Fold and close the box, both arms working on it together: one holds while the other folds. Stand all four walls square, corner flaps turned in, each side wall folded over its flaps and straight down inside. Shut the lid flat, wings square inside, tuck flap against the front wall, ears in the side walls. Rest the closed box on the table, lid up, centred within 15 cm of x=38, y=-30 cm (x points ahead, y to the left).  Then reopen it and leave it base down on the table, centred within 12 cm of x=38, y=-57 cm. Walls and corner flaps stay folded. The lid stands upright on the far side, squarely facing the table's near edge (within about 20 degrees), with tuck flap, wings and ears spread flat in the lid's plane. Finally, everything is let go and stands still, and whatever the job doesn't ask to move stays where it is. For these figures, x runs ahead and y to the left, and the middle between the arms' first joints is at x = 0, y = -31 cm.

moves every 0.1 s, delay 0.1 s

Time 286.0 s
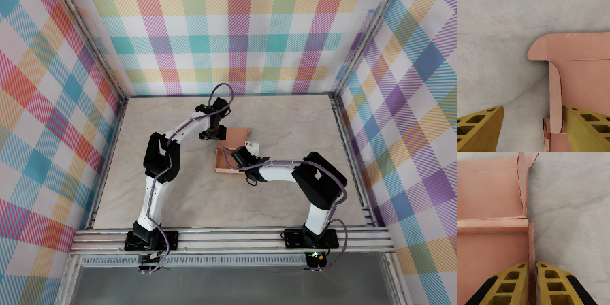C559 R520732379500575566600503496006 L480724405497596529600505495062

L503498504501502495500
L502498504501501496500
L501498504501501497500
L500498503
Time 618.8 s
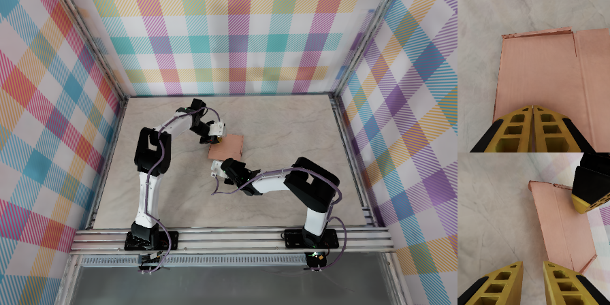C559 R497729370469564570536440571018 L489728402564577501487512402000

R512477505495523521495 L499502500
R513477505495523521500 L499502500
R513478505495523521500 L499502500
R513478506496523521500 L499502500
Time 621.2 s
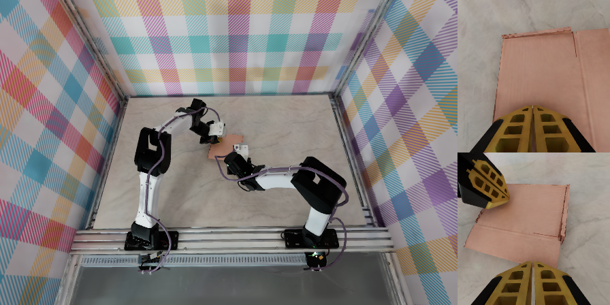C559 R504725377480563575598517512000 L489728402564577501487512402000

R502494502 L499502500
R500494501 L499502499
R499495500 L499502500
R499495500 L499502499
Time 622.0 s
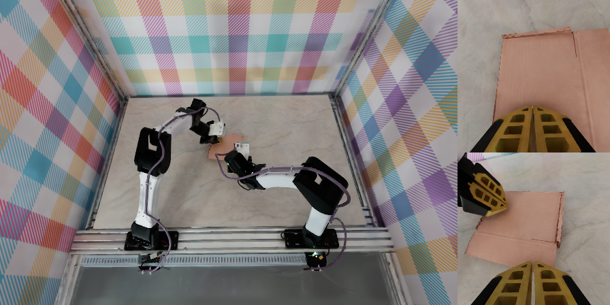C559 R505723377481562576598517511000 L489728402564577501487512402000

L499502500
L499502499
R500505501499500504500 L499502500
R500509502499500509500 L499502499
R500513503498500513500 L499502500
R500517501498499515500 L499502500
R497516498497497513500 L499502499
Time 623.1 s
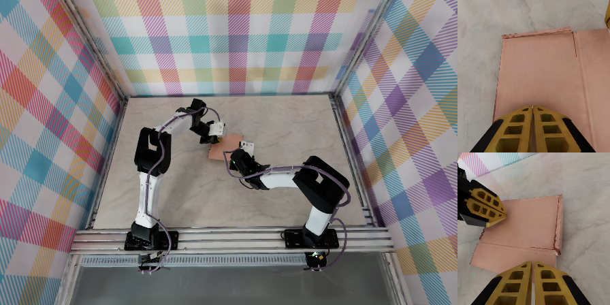C559 R506723380474557578595531509000 L489728402564577501487512402000

R498526494496497501500 L499502500
R498529493496497500500 L499502499
R499527492496497500500 L499502499
R499524493496497500500 L499502500
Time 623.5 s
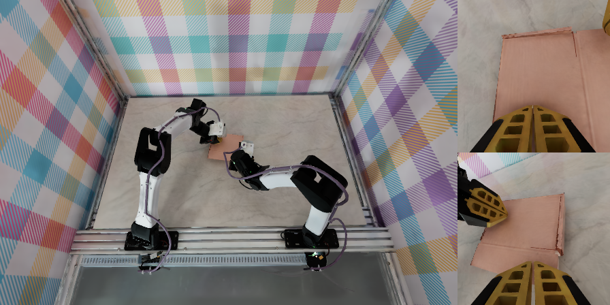C559 R505724380473557578594532509000 L489728402564577501487512402000

R499521493496497500500 L499502500
R499521493496497500500 L499502500
R499521493496497499500 L499502500
R499521493496497499500 L499502499
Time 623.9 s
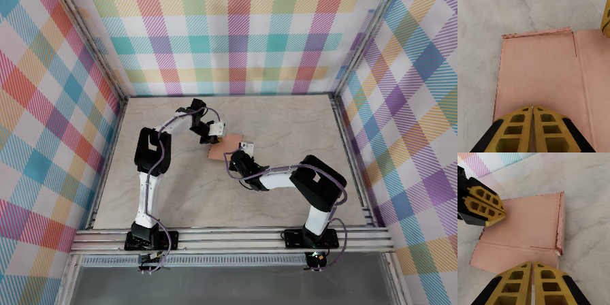C559 R505725380473556578594533509000 L489728402564577501487512402000

R500519493496497499500 L499502499
R500512495497498500500 L499502499
R499504498 L499502499
R498499501 L499502500
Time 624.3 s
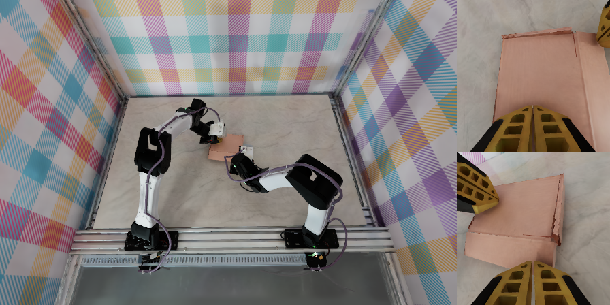C559 R506730378472560575594532510000 L489728402564577501487512402000

L499502500
L499502500
L499502500
R501502502 L499502499
R501503503 L499502499
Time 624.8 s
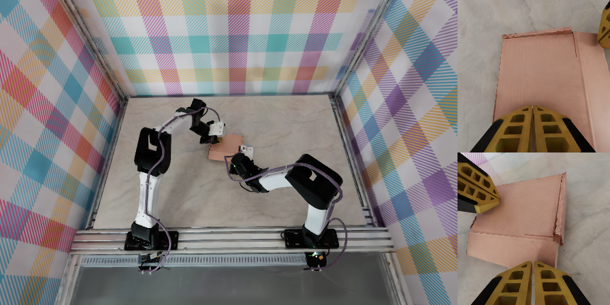C559 R505730378471560575594533510000 L489728402564577501487512402000

R501505505 L499502500
R500504505 L499502500
R499503506 L499502500
R498501506 L499502500
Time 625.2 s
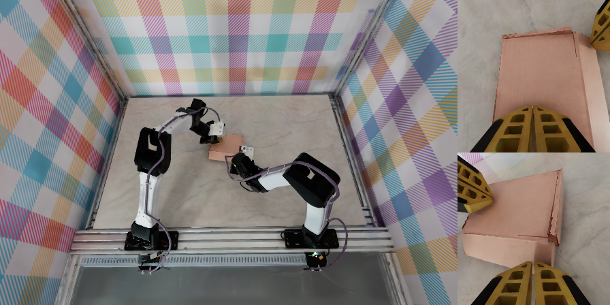C559 R506733379472561575594532509000 L489728402564577501487512402000

R498501506 L499502500
R498500507 L499502499
R497498506 L499502500
R496497505 L499502500
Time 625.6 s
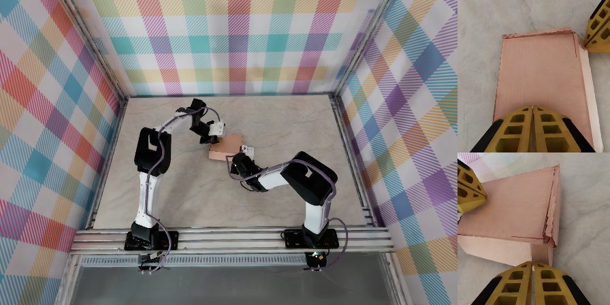C559 R507734380472561574594533508000 L489728402564577501487512402000

R495495504 L499502500
R495495503 L499502499
R496494503 L499502499
R496494503 L499502499
R496495503 L499502500
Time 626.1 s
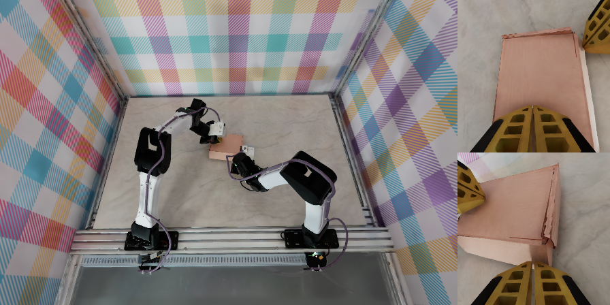C559 R507735380472561574594533508000 L489728402564577501487512402000

R496495503 L499502500
R496495503 L499502499
R498497501 L499502499
L499502500
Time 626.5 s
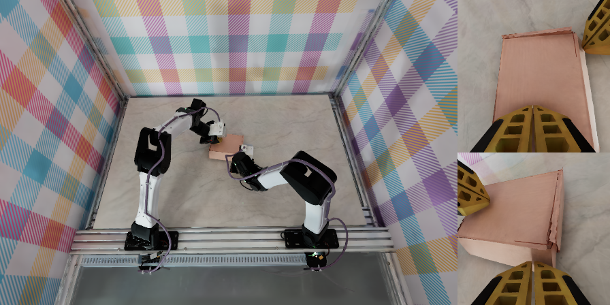C559 R506733381472560575594533510000 L489728402564577501487512402000

L499502500
L499502500
R500502502 L499502499
R501504504 L499502499
R501504504 L499502499
R501504505 L499502500
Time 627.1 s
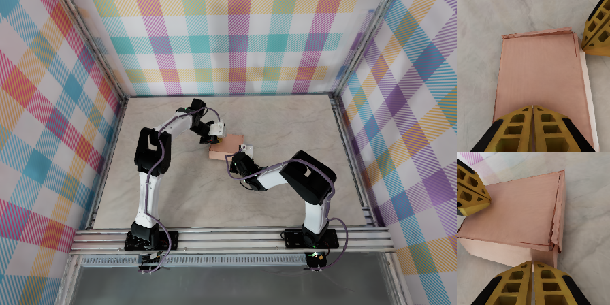C559 R506734381471560575594532510000 L489728402564577501487512402000

R501503505 L499502499
R500502505 L499502500
R501502505 L499502500
R501502505 L499502499
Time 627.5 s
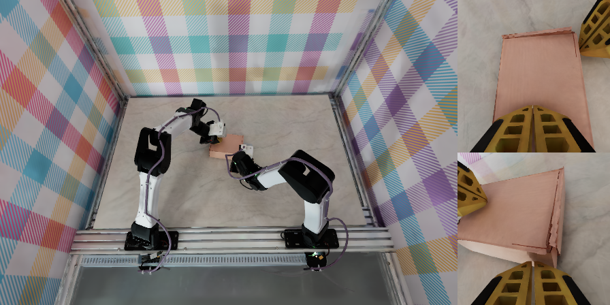C559 R506735382471560575594532510000 L489728402564577501487512402000

R501502505 L499502499
R501502505 L499502500
R501502505 L499502500
R501501505 L499502499
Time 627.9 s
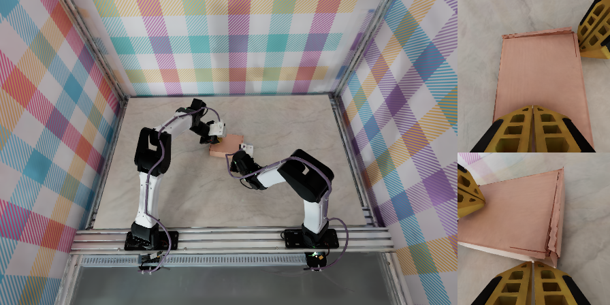C559 R506735383471560575594532510000 L489728402564577501487512402000

R501501505 L499502500
R501501504 L499502500
R501501503 L499502500
R501501502 L499502499
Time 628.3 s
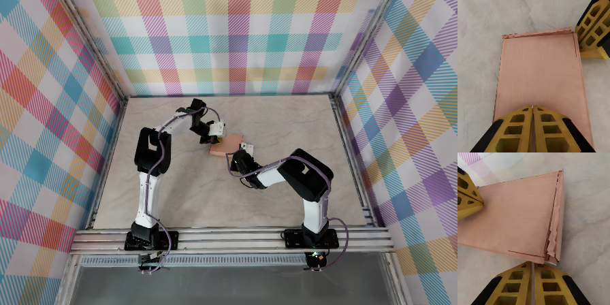C559 R506735384471560575594532510000 L489728402564576501487512402000

R501501502 L499502500
R501501502 L499502500
R501501502 L499502499
L499502500
L499502499
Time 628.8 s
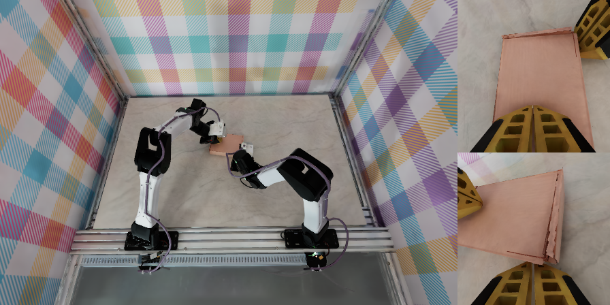C559 R506736384471560575594533510000 L489728402564576501487512402000

L499502499
L499502499
R500498497 L499502500
R499498493 L499502500
R499496491503501496514 L499501499
R501495488505502492510 L499499499
R503494487506502489516 L499498499
R505494487507503486507 L499497500
